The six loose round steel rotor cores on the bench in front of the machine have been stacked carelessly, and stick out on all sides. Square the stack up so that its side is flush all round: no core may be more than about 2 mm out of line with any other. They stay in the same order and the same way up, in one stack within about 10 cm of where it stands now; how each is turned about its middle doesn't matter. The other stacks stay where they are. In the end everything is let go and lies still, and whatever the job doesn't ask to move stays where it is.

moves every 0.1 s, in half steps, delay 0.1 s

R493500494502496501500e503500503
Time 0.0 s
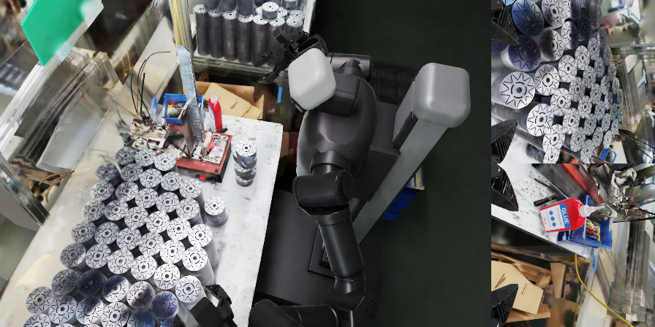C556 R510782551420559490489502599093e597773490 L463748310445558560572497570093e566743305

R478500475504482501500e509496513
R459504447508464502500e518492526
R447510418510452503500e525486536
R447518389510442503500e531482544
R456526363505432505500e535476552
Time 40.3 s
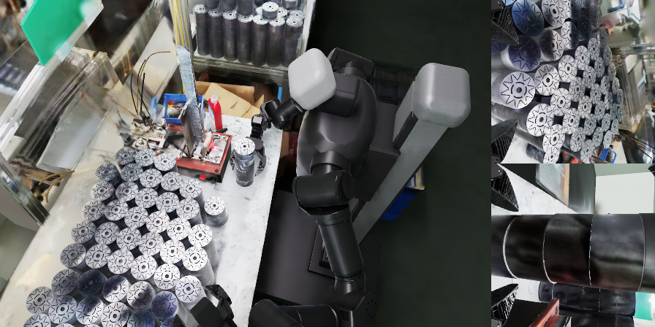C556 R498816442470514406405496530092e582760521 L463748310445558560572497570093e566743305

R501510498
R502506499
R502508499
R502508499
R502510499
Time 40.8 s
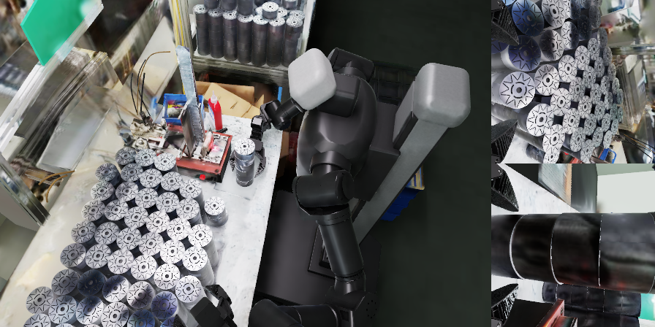C556 R498818442469515406405496530092e582761520 L463748310445558560572497570093e566743305

R502510499
R502508499
R501508498
R501508498
R502506499
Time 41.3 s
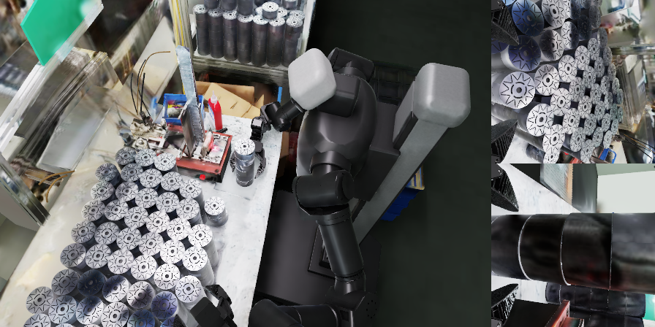C556 R498821442469515406405496530092e581762518 L463748310445558560572497570093e566743305

R502502499501500498487
R502500499501500498487
R502500499500498500481
R502502501500498500487
R500500500500500500487
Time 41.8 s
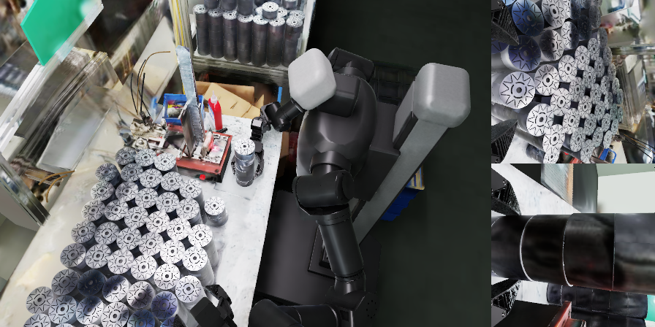C556 R498821442470516406405497530077e581762518 L463748310445558560572497570093e566743305

R498500499500502500490
R498500499500502500484
R498500501500500500484
R498500501500500500484
hold
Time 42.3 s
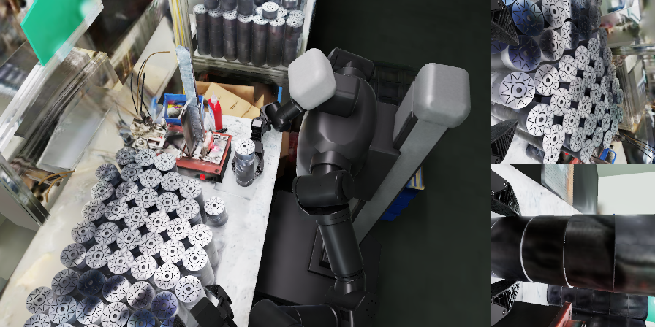C556 R499821442470516406405497530076e581762518 L463748310445558560572497570093e566743305

hold
hold
R498500499499502496517
R498500499498502493517
R502490509499504496514
R508486517503506497507
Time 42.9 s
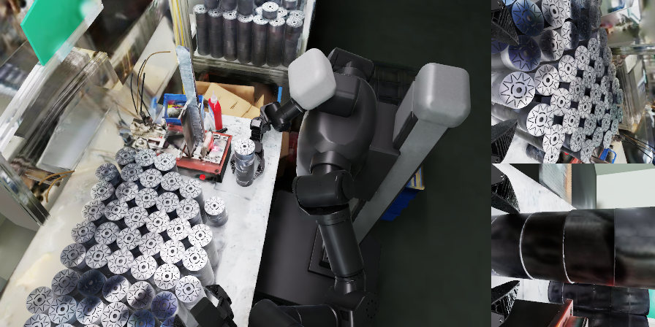C556 R498821442469516406405499531088e582761519 L463748310445558560572497570093e566743305

R512486522505504497500
R514486523502502499500
R512488524502504501500
R514490525
R514488525502502499500
